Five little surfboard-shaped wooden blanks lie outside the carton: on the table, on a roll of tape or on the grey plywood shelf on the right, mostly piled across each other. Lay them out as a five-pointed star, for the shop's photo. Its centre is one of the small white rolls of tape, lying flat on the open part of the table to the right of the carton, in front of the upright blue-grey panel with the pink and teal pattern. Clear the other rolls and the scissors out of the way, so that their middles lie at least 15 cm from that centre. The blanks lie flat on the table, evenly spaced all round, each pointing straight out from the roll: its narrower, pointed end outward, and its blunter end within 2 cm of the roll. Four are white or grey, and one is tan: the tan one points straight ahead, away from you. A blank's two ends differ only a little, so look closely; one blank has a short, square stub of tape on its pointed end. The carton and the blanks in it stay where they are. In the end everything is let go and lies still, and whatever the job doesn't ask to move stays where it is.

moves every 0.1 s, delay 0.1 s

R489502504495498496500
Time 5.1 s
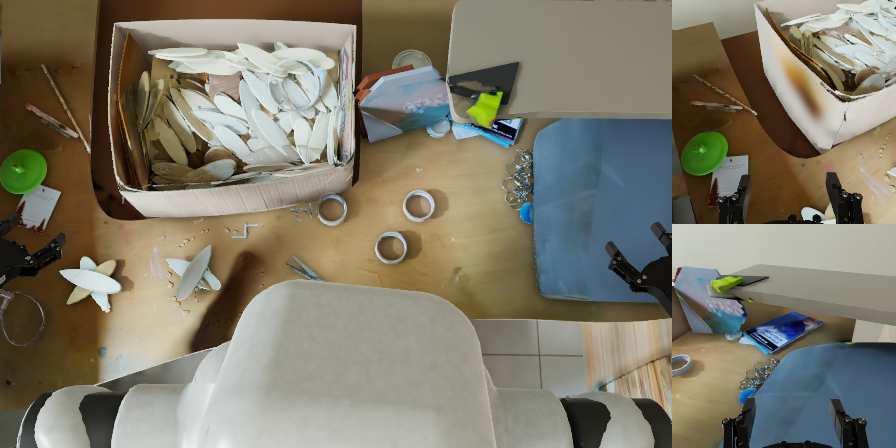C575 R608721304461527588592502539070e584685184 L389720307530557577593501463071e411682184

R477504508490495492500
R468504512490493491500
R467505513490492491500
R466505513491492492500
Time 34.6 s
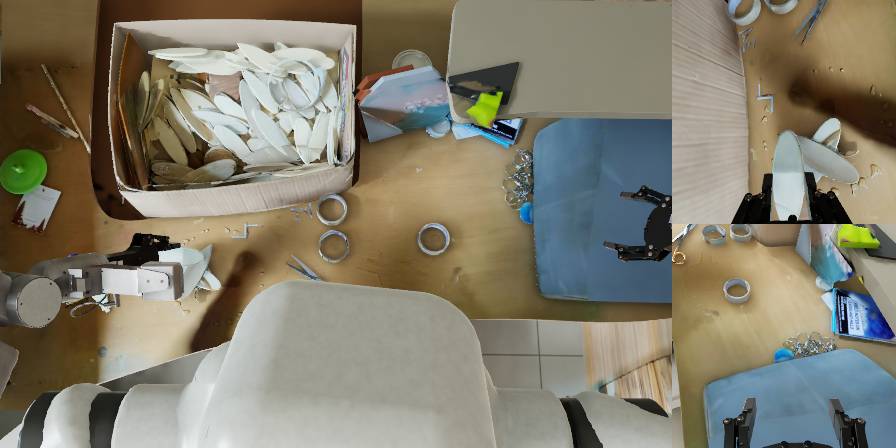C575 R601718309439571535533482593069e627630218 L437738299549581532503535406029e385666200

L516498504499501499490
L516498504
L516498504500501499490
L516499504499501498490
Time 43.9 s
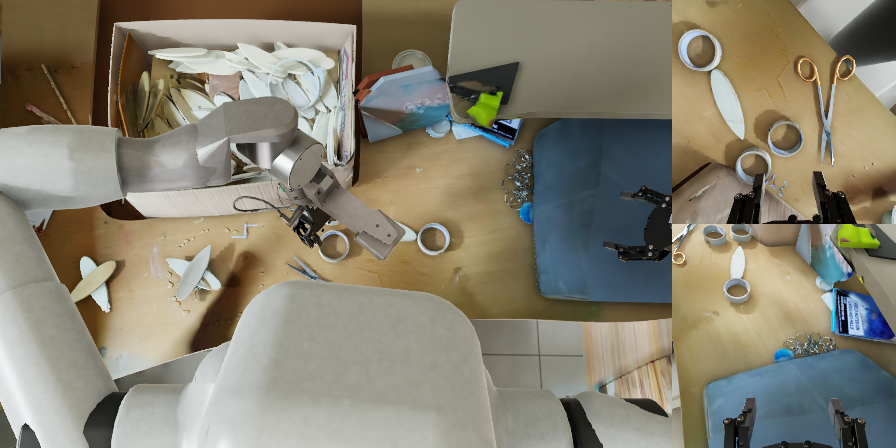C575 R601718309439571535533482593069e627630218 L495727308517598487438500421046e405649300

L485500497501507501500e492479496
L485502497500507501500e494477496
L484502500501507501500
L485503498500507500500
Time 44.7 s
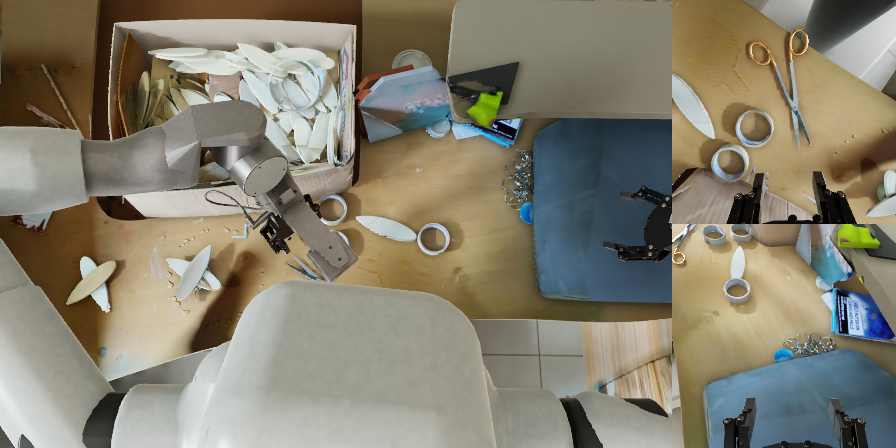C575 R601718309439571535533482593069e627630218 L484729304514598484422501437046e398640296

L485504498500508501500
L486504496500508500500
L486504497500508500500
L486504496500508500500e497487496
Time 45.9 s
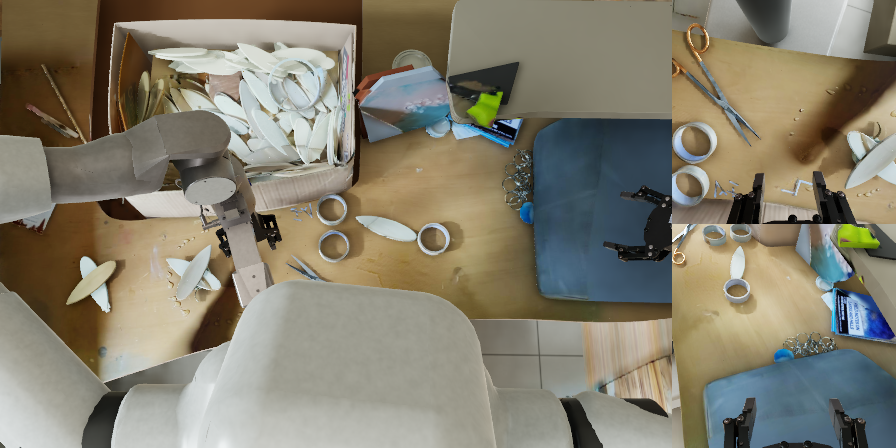C575 R601718309439571535533482593069e627630218 L467735301507598481404501471046e393632290

L486504497500509500500
L486503496500509500500
L487503496500510500500
L487504496500509500500
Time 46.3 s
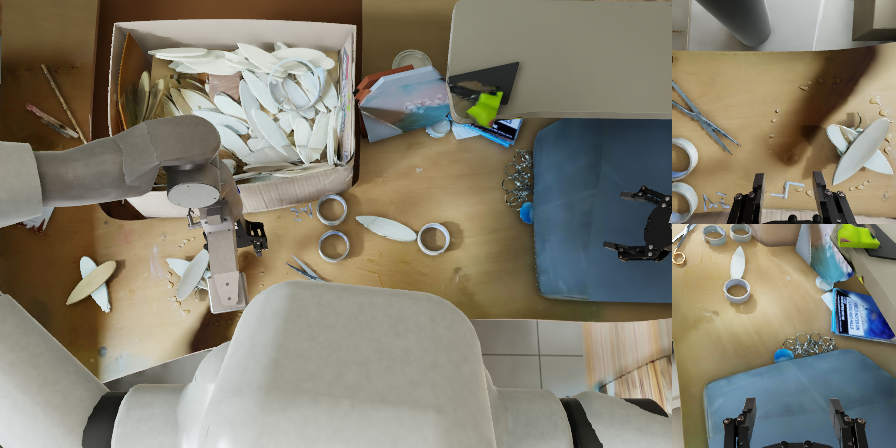C575 R601718309439571535533482593069e627630218 L461736299504598480401501485046e391632288

L487504496500509500500
L487503496500510500500
L487502496500511500500
L487503496499510500500
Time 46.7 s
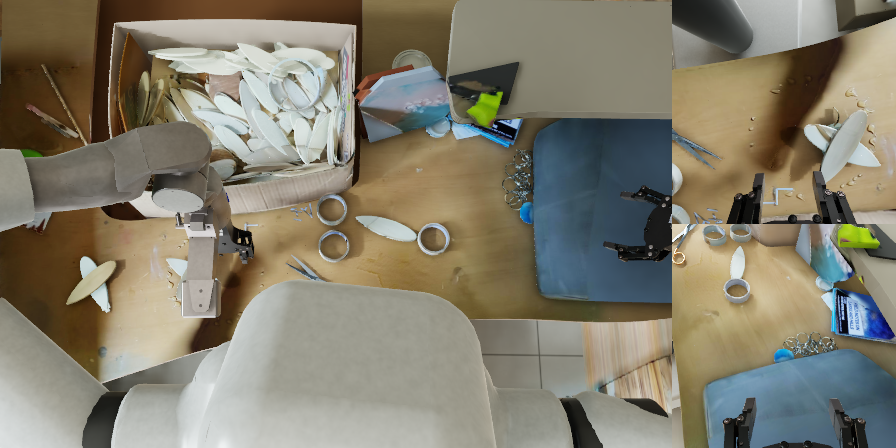C575 R601718309439571535533482593069e627630218 L456738298500598480400501501046e389633286

L493502498499505499500
L493501499500505499500e494506494
L490502498500508500500
L493501497500507500500
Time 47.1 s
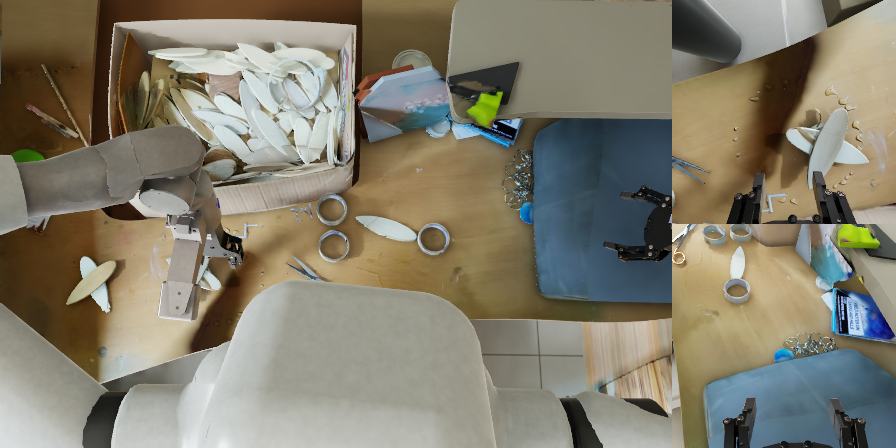C575 R601718309439571535533482593069e627630218 L452739297498598479401501512046e387634284

L494501498500506500500
L493502497500507500500
L492503497500507500500
L495502497500504499500
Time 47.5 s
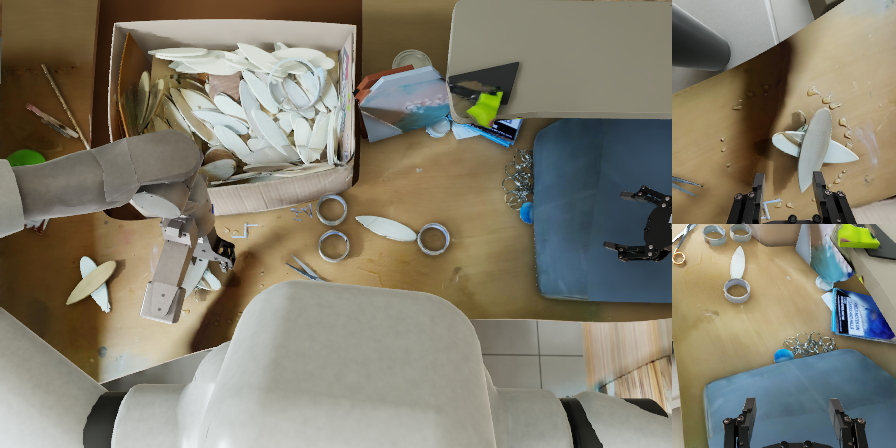C575 R601718309439571535533482593069e627630218 L448740296496598480403500523046e386634283

L496501498500504500500
L495502497499505500500
L495502497499506500500e496507496
L495502498500505500500e495508496
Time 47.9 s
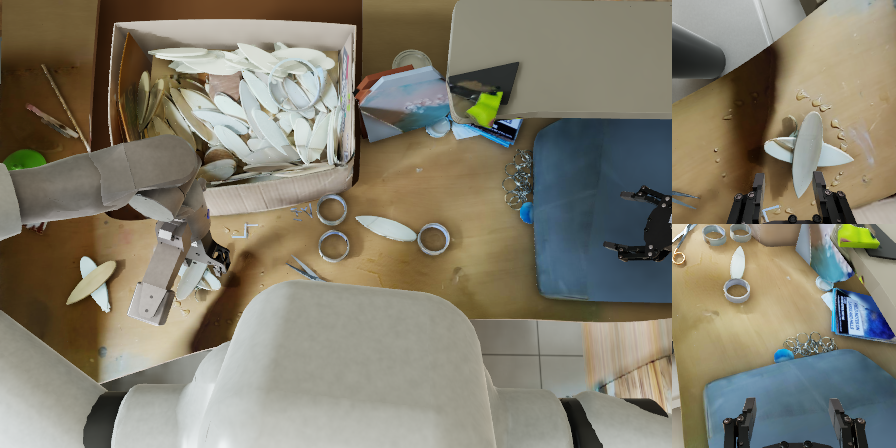C575 R601718309439571535533482593069e627630218 L446741295494598480405501531046e385635282

L497501500501504499500
L497501499500504500500
L497501498500503500500
L497501499500504500500
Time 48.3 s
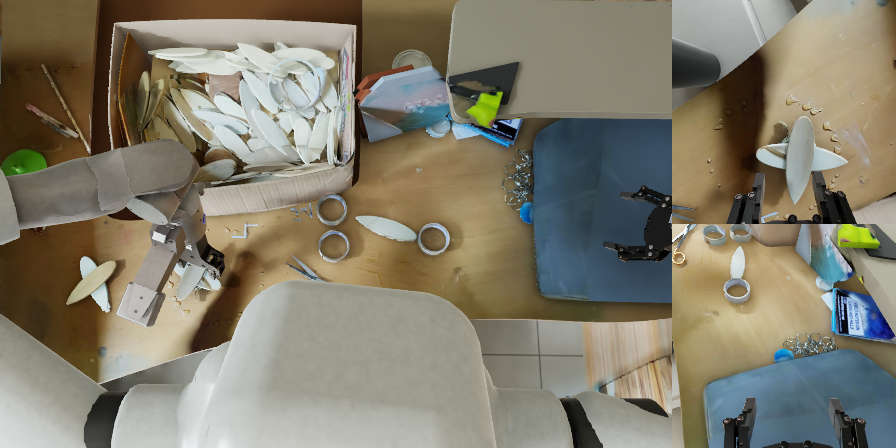C575 R601718309439571535533482593069e627630218 L444741295493598481407500536046e384637281

L498500499
L498501499500502500500
L497502499500503500500
L497502498500504499500
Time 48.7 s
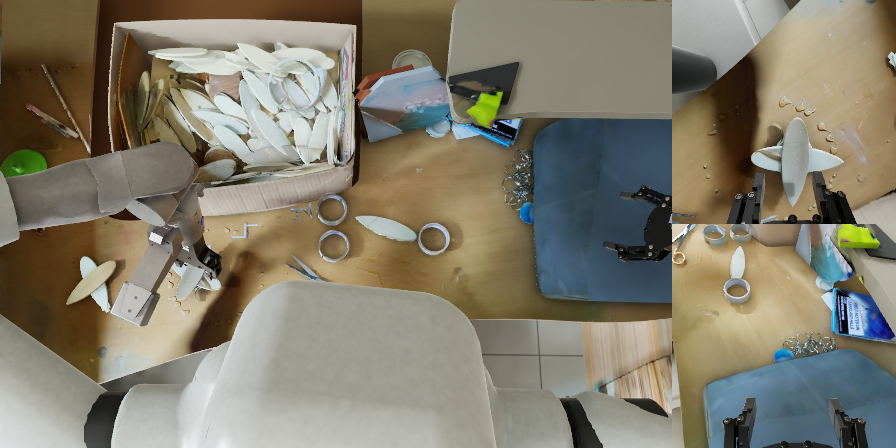C575 R601718309439571535533482593069e627630218 L443742295492598481409500541046e384637281

L497501498500504500500
L497501498500504500500
L496501499500505500500
L498500499
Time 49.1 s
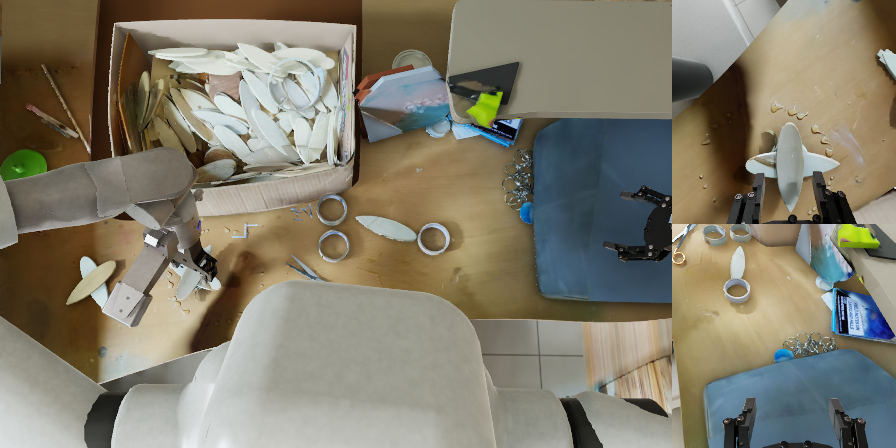C575 R601718309439571535533482593069e627630218 L441743294490598482412500547046e383638280

hold
hold
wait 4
L500502499
L500504499
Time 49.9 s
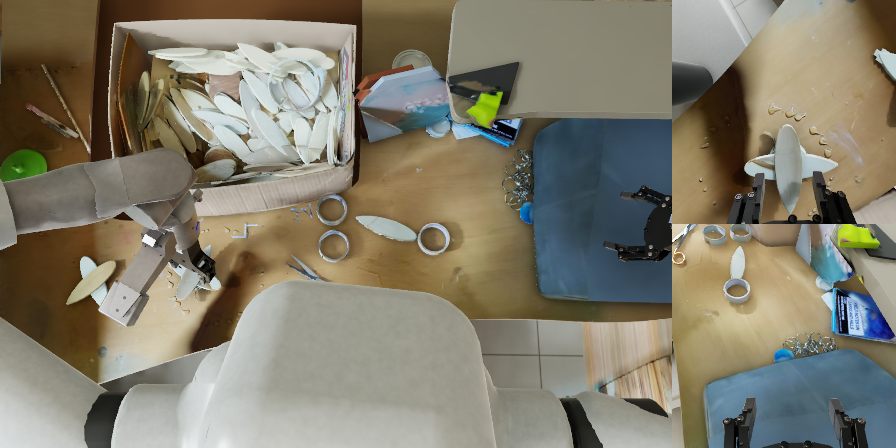C575 R601718309439571535533482593069e627630218 L441743294490598482412500548046e383638280

L499505498
L499504499
L499504499500499500500
L499505499
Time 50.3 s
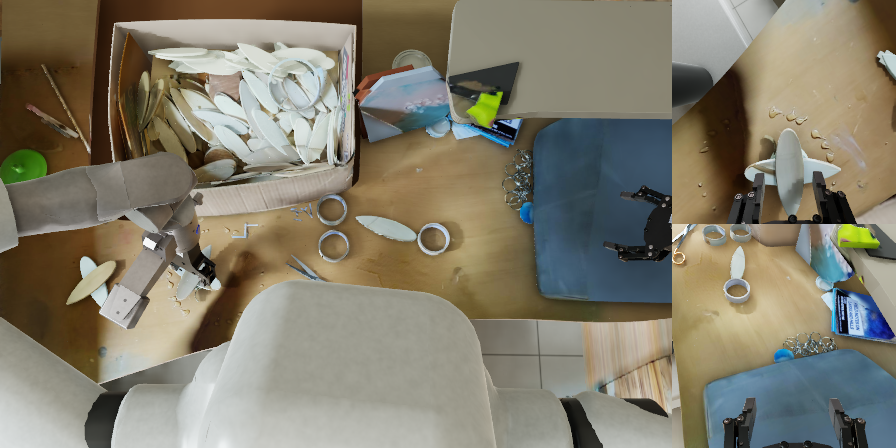C575 R601718309439571535533482593069e627630218 L441744293490598482412501548046e383639280

L499505500
L499505500
L499505501
L499505500
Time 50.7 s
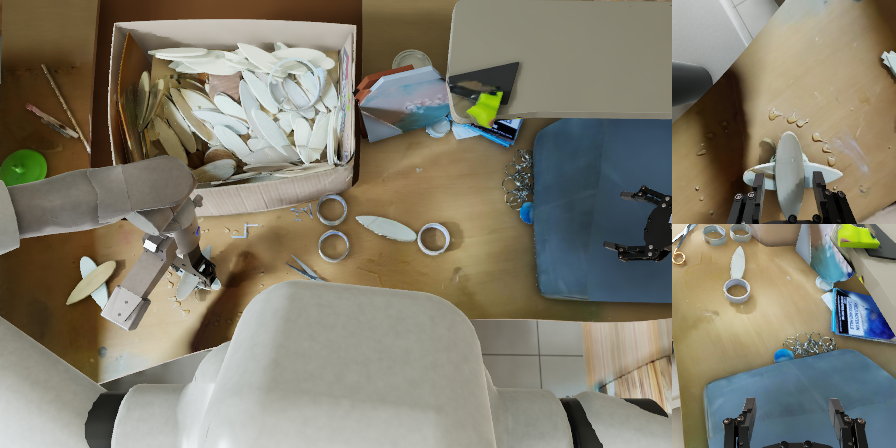C575 R601718309439571535533482593069e627630218 L441746293491598481412501547046e383640280

L500504501
L500504501
L500505501
L500504500
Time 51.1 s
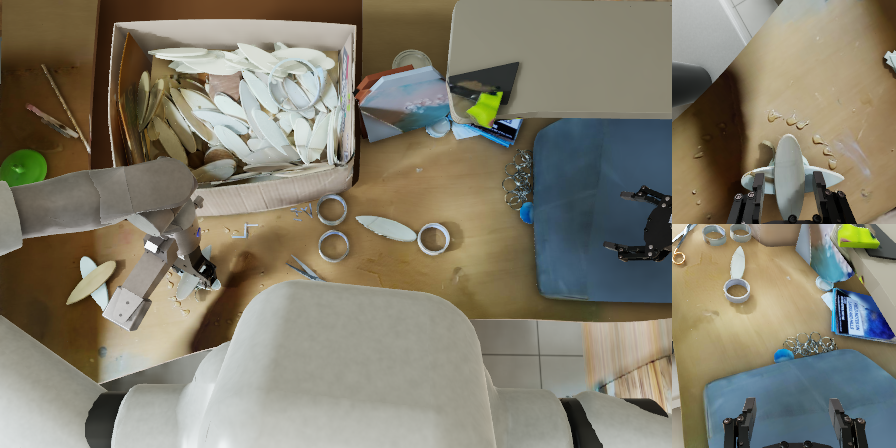C575 R601718309439571535533482593069e627630218 L440748293491598481412501547046e383641280

L500503500
L500500500
hold
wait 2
L500500500500500500460
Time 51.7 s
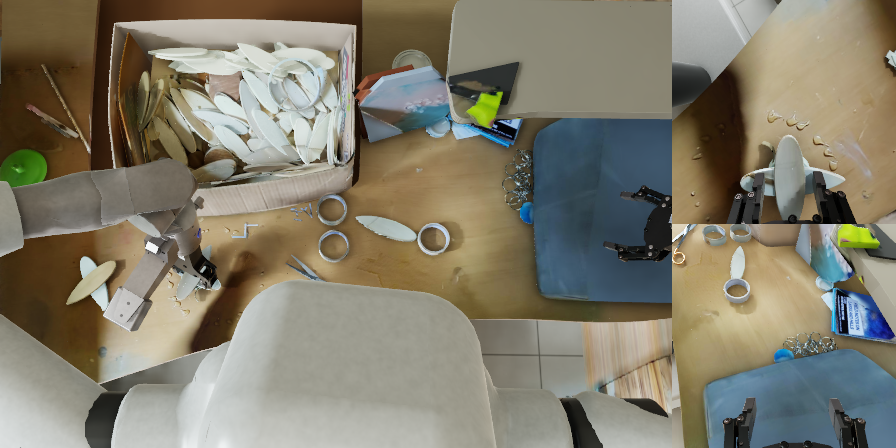C575 R601718309439571535533482593069e627630218 L440748293491598482412501547046e383641280

L500501500500500500460
L500501500500500500467
L499500500500500500472
L499500500500500500472
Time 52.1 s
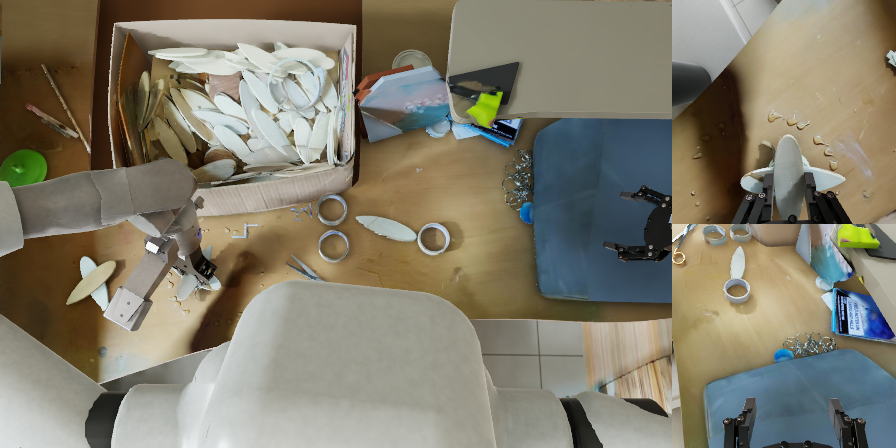C575 R601718309439571535533482593069e627630218 L440748293491598482412501547028e383641280

L499500500500500500472
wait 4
L501494500
L502488500
L516481501498494500490
L530478501495487500490
L526487505497489500490
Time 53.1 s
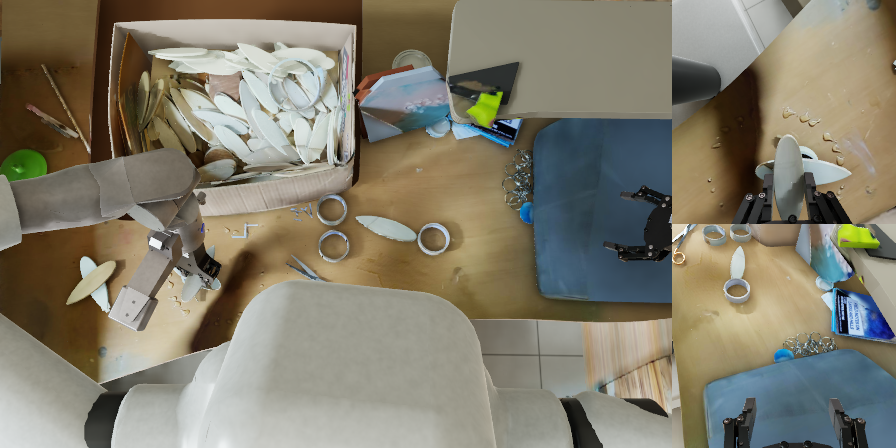C575 R601718309439571535533482593069e627630218 L445743292493597477408503540028e384638281

L517497507500491501490
L513500503499491501490
L514500502499490501490
L515501502499488501490
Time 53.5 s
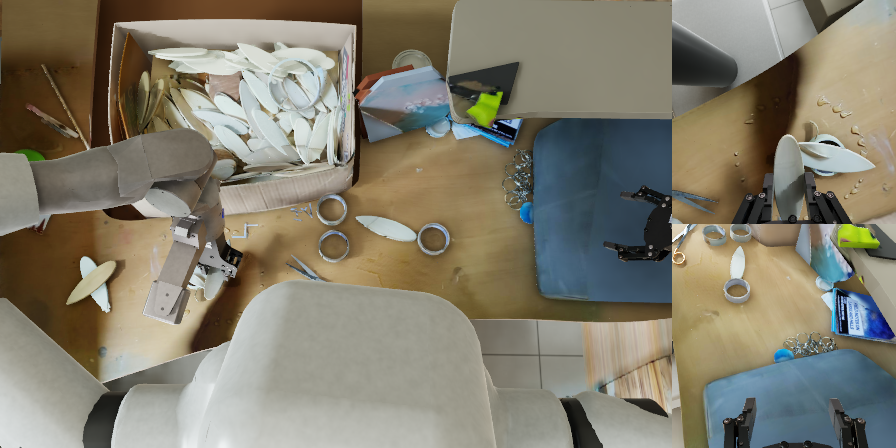C575 R601718309439571535533482593069e627630218 L453740293496596473403503525028e389636287

L514500501498489501490
L513500501498489502490
L514500501499488502490
L515500500499487501490
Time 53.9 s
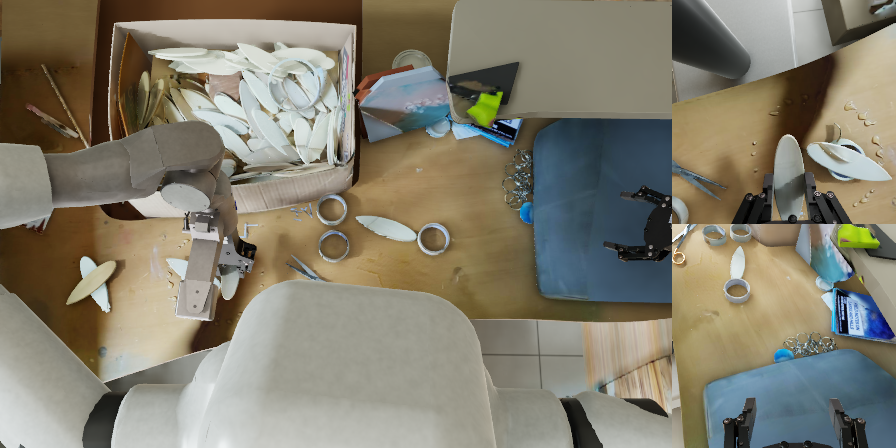C575 R601718309439571535533482593069e627630218 L458741293499596471400501508028e392636290

L515500500498487501490
L514499501498487502490
L514499501499486502490e508496507
L515500501499485502490e508496506
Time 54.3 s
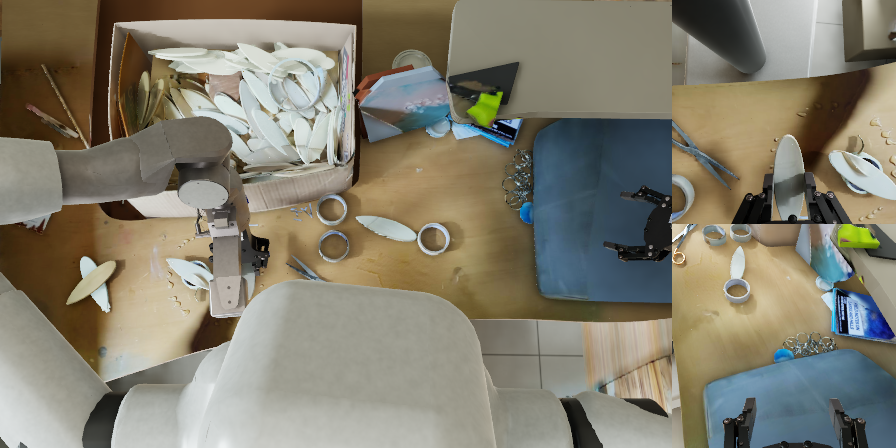C575 R601718309439571535533482593069e627630218 L464740293504595468401499487028e394636292

L513500500498486502490
L514499500498486502490
L515499500499485502490
L515499500499485502490
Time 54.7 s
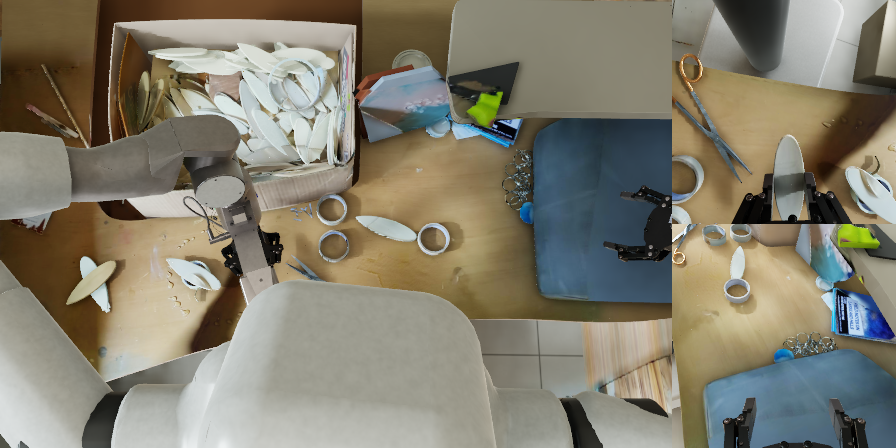C575 R601718309439571535533482593069e627630218 L470740293508594467407495465028e396636294

L515499498498485501490
L516500499498485501490
L515500499497485502490
L516499499497485502490
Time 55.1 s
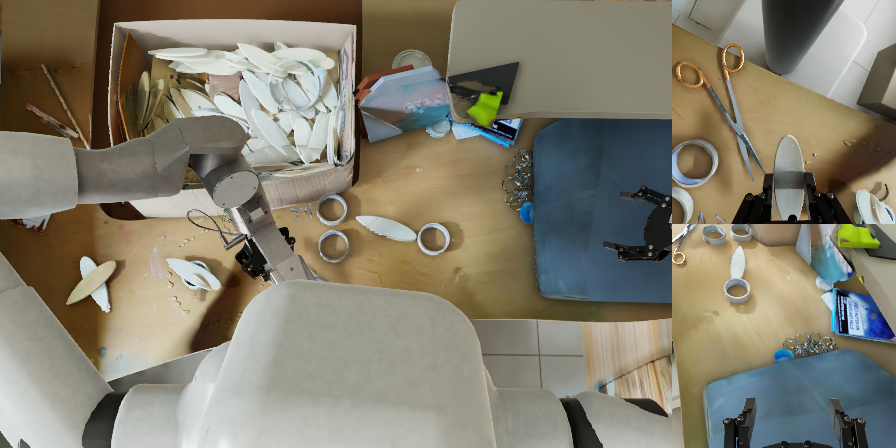C575 R601718309439571535533482593069e627630218 L475740293513594467418492444028e397637295

L516500500498485501490
L515500499498485501490
L515500498498485501490
L516500498498485501490
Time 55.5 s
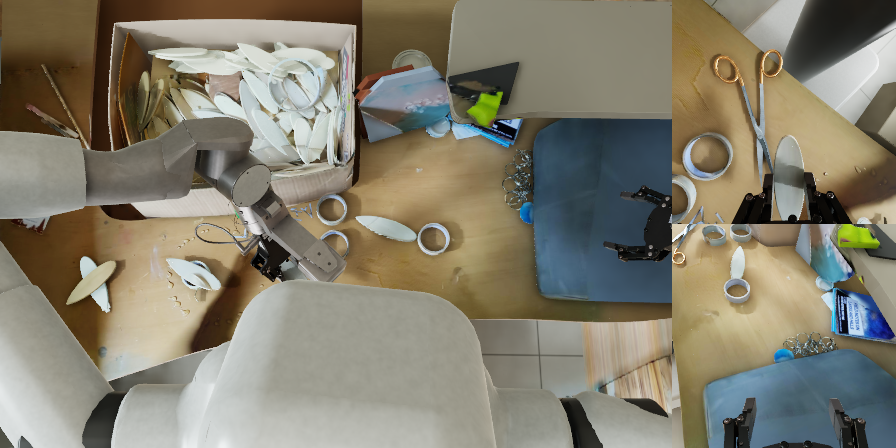C575 R601718309439571535533482593069e627630218 L481740294518593468434488426028e398640296

L516500498497485501490
L516500498497486501490
L516500498498486501490
L516501498498486501490
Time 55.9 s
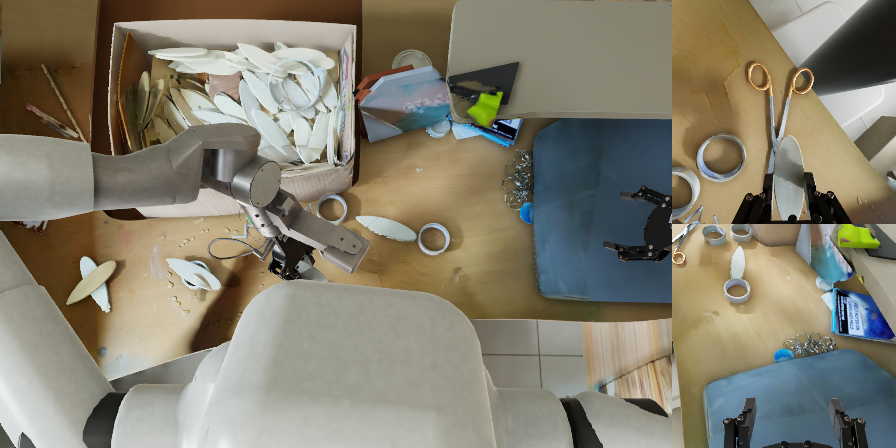C575 R601718309439571535533482593069e627630218 L487740294524592470453484413028e399643297

L516501497497486501490
L516501498497486501490e500521499
L516500498498486500490e500523498
L517500497497486500490
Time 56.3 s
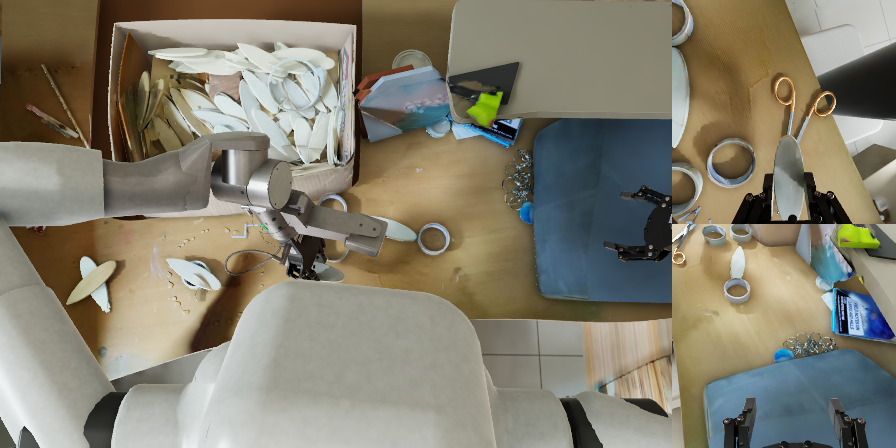C575 R601718309439571535533482593069e627630218 L493741294528592473473481406028e400650297

L515501497497486500490
L516501498498487500490
L516501497497487500490
L517501497497487500490
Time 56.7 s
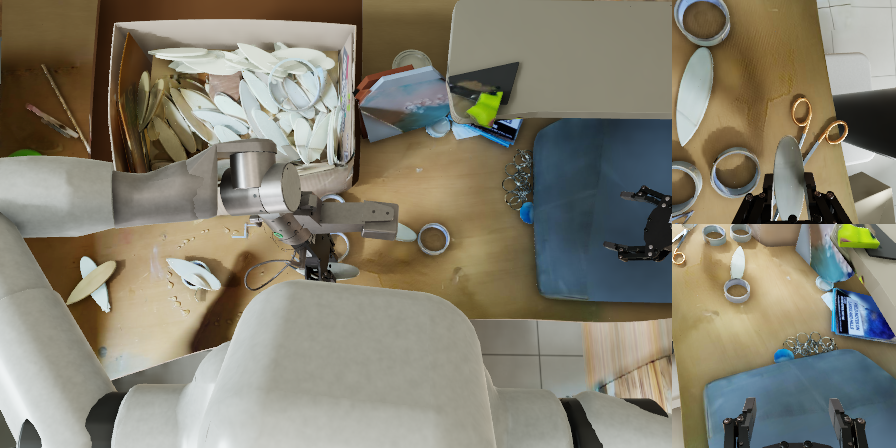C575 R601718309439571535533482593069e627630218 L498742294532592477494477403028e401658296

L517502498498487501490e508516501
L517502498498487501490e510513502
L515502499499488501490
L515502499499488501490
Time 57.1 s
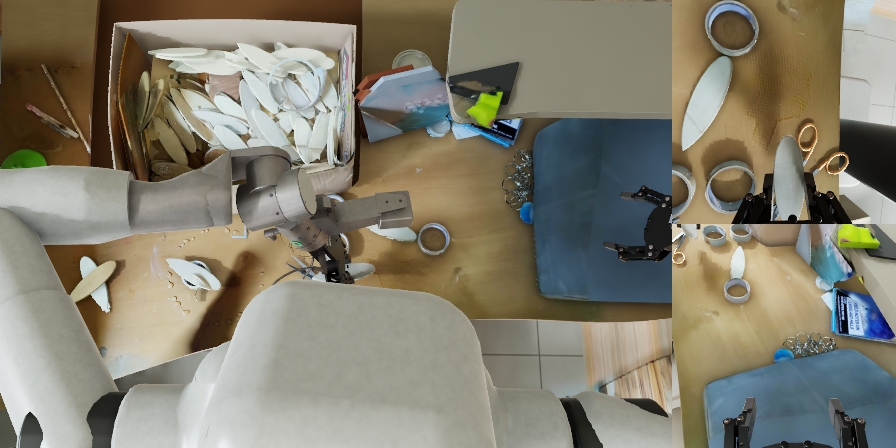C575 R601718309439571535533482593069e627630218 L504742294535592481514475404028e404666296

L516501498498488501490
L517501498498488501490e513500508
L517501499499488501490e514489514
L513502501501489503490
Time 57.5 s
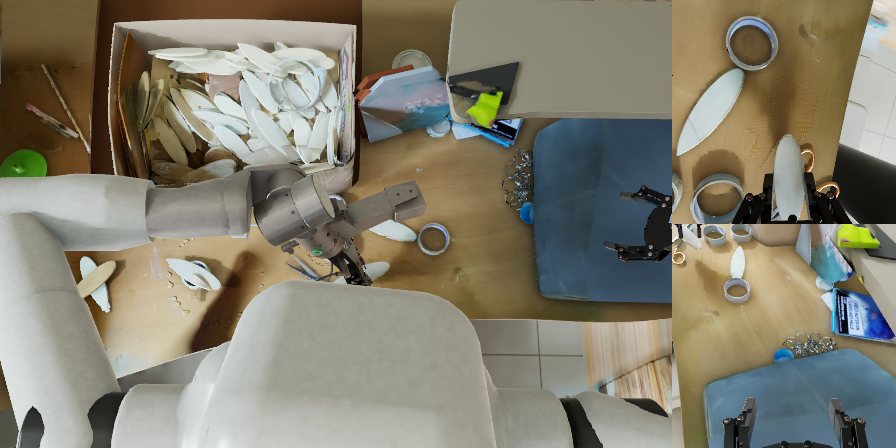C575 R601718309439571535533482593069e627630218 L511743293537592486533473409028e408671296

L513502500501489503490
L515502498501489502490
L515502498501488503490e520498510
L515502497500488504490e523500509
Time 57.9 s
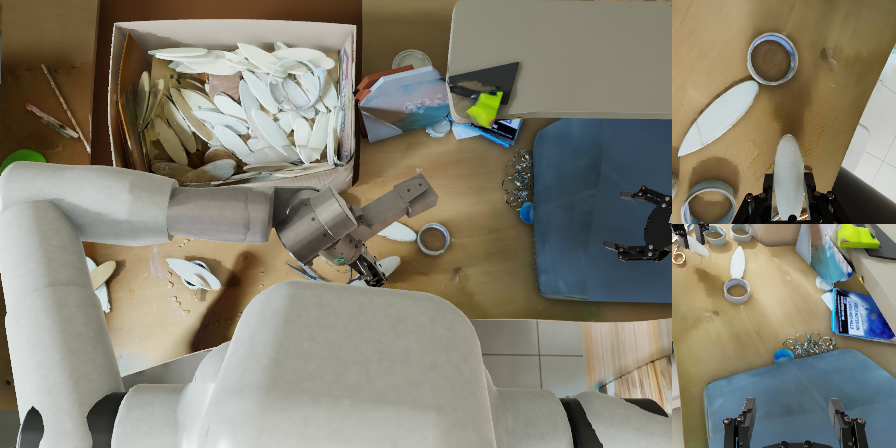C575 R601718309439571535533482593069e627630218 L516744294534594494550476417028e415670300

L514501499501489504490
L514501498502490503490
L514503496502491503490
L511503496501494503490
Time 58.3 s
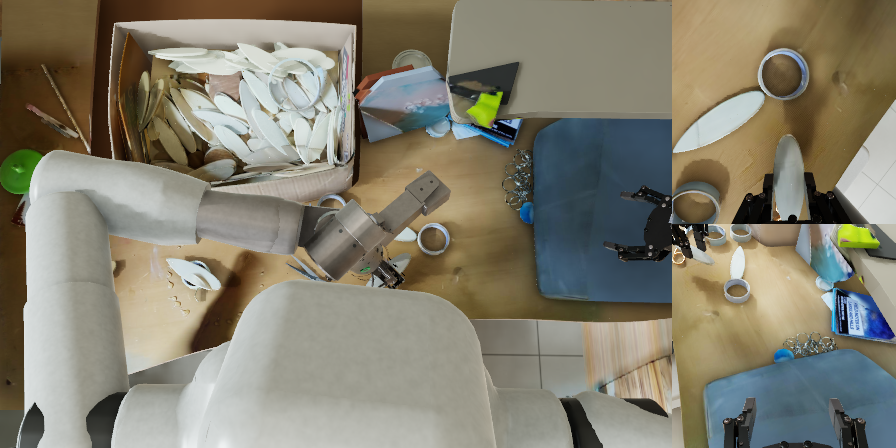C575 R601718309439571535533482593069e627630218 L521744294530595502565481426028e424671303

L509503496501494503490e520495506
L508504498501493503490e520493507
L508504499502495503490
L506503499501497502490
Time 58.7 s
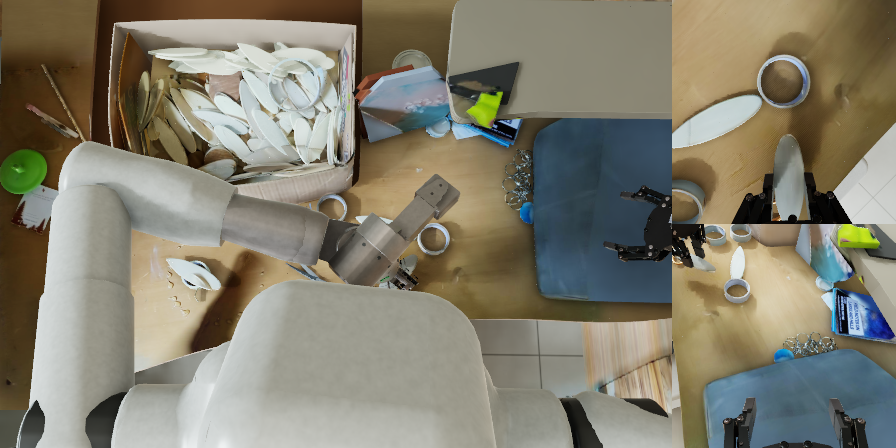C575 R601718309439571535533482593069e627630218 L524746294525597506573486433028e431671305

L505504497500498502490
L503506498501497502490
L504506497501497501490e511496503
L504506497e510494503
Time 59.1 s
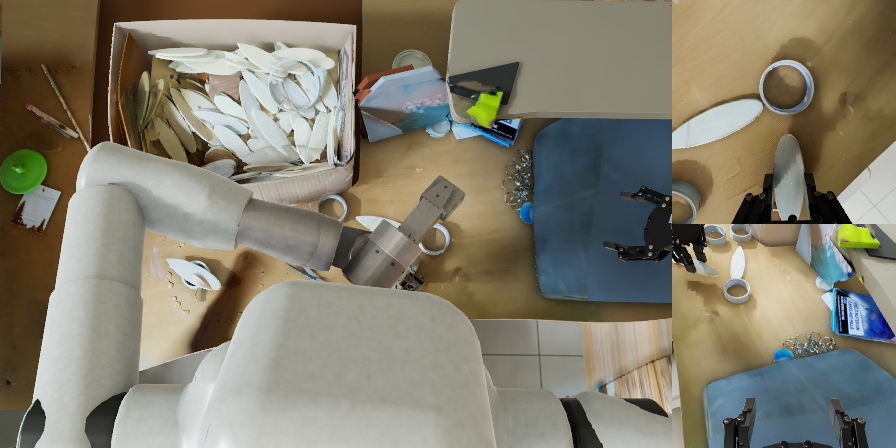C575 R601718309439571535533482593069e627630218 L526748293522597509576489436028e436671305

L503504500500499501490
L503504500500498502490
L503504499501498502490
L503504497
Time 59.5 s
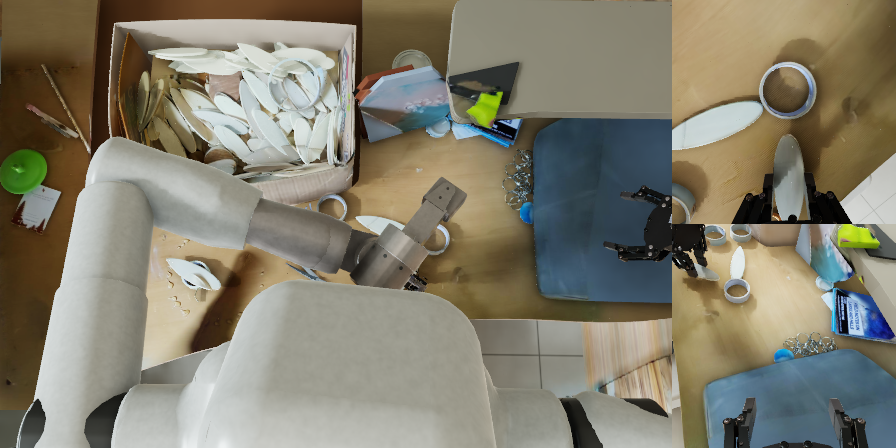C575 R601718309439571535533482593069e627630218 L526749294520597511578491438028e439670306

L502503497500499500490
L502503498
L502504498
L502505498
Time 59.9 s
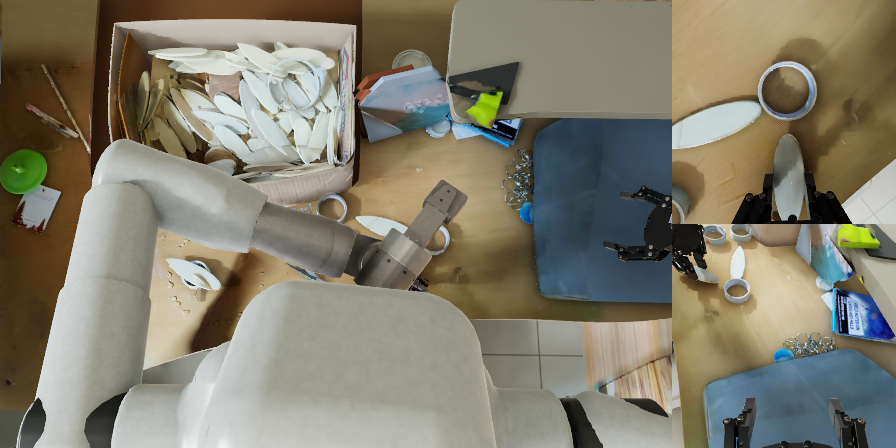C575 R601718309439571535533482593069e627630218 L527751293519597511579491440028e440671306

L502505498
L501505498500499501490
L501505498
L502503498
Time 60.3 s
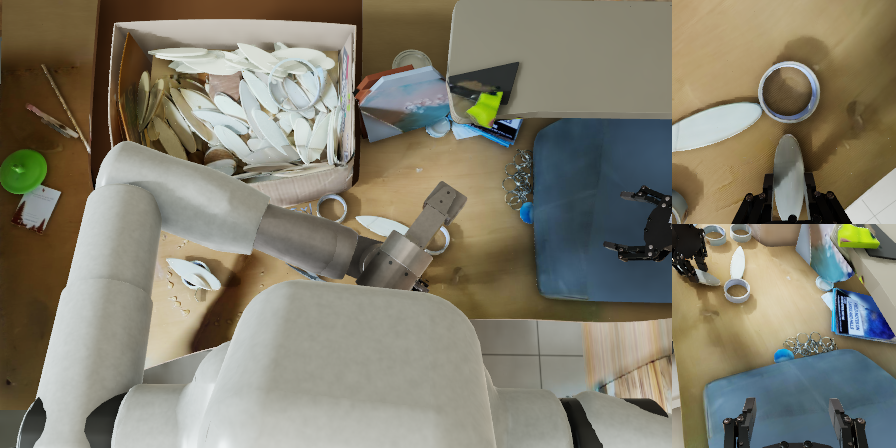C575 R601718309439571535533482593069e627630218 L527752293518598512580492440028e441672305

L502501498
L502500498
L501500498
L501500498
L501500498
L501501499
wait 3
L501500499500500500519
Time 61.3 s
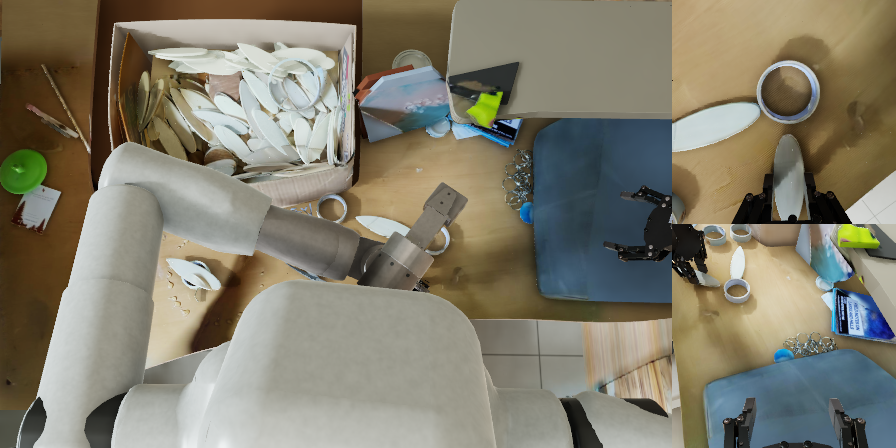C575 R601718309439571535533482593069e627630218 L527753293518598512580492440028e441672305

L501499499500500500519
L499491499500501500516
L498483500
L484476504500501497500
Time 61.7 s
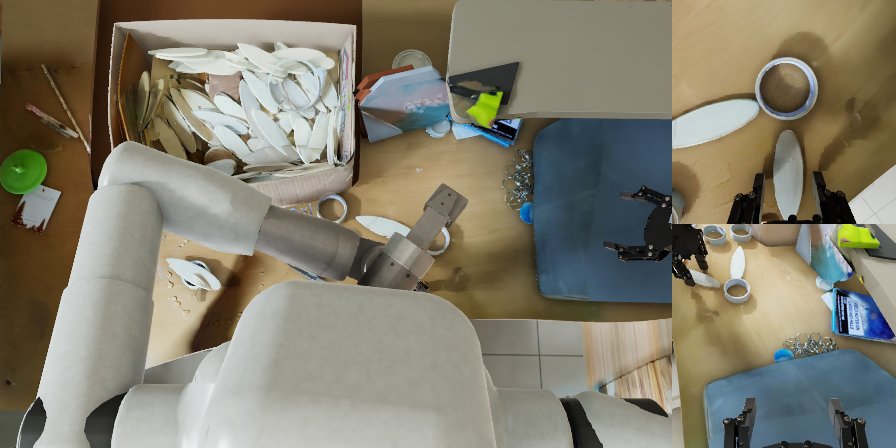C575 R601718309439571535533482593069e627630218 L527751293518598511580492440045e440671305

L469473506500501496500
L471483505
L482493503500501498500
L487498502e484486501
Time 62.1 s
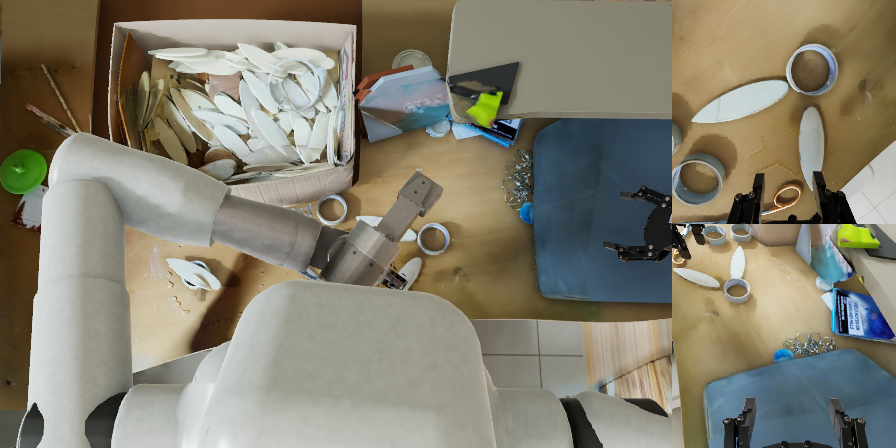C575 R601718309439571535533482593069e627630218 L517744294522597511578489439045e429666306

L485499503e485484501
L484498503500501500500
L485499502
L485499502
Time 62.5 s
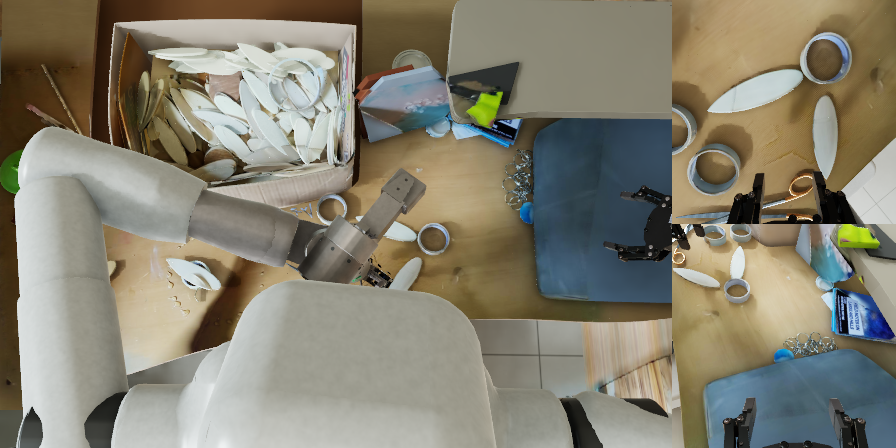C575 R601718309439571535533482593069e627630218 L512743295523597510578488438045e422662306

L485499502
L485499502499501500500
L485499502
L485499503
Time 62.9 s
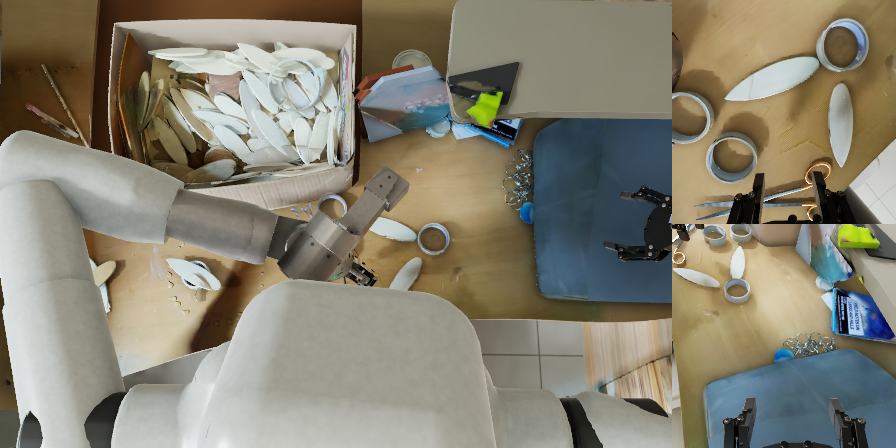C575 R601718309439571535533482593069e627630218 L506743296523597509577488437045e416661304

L485499502
L485499501
L485498501
L485498501499501500500
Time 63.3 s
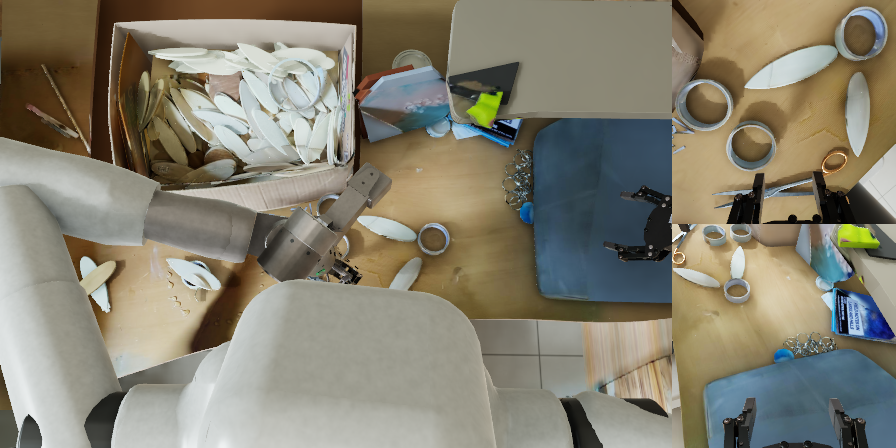C575 R601718309439571535533482593069e627630218 L500743296523597509577488437045e410659301

L485499502
L484499503
L485499501
L485499501
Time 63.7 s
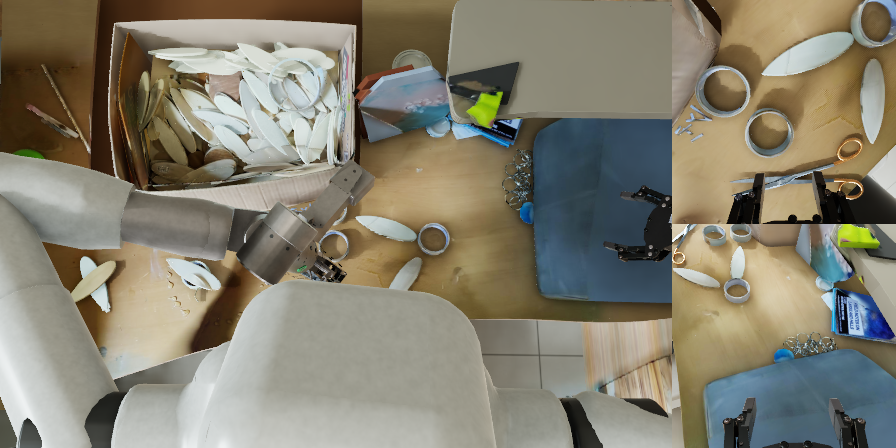C575 R601718309439571535533482593069e627630218 L494743297523597508576487437045e404657298

L485499501
L485498501
L485498501
L485499501
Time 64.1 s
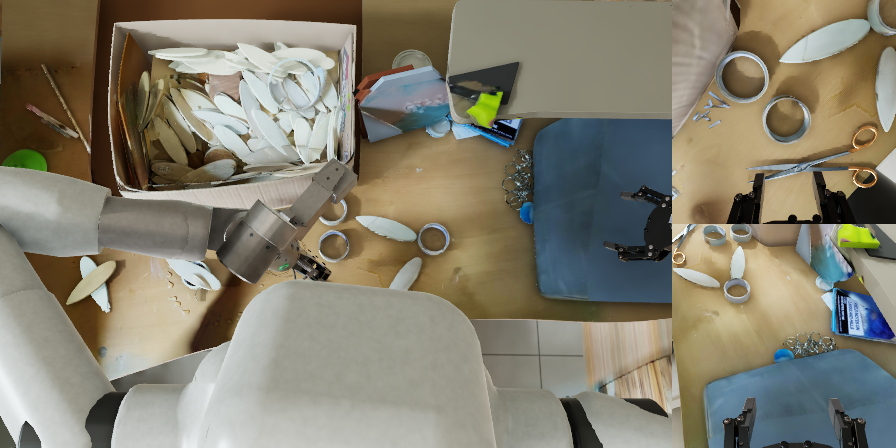C575 R601718309439571535533482593069e627630218 L488742298523597508576487437045e398656294

L485499501499500500500
L485499501
L485499502
L485499500
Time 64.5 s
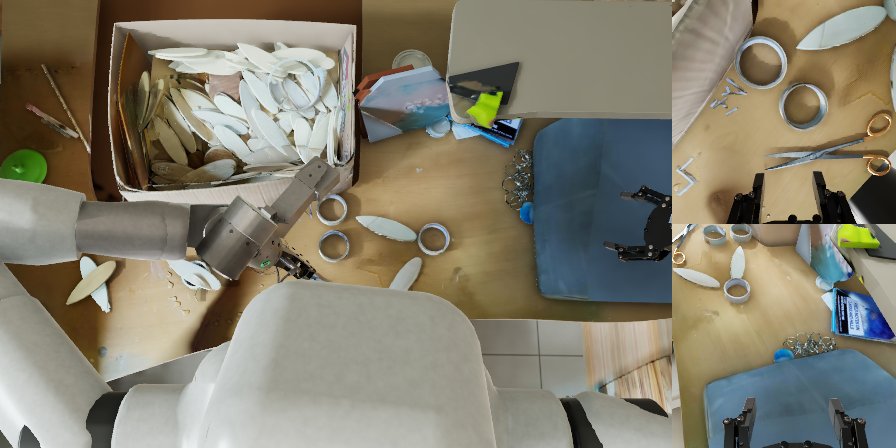C575 R601718309439571535533482593069e627630218 L482742298523597507576487437045e392654290

L485498500
L485498501
L486499501e487502484
L485499500e487503484
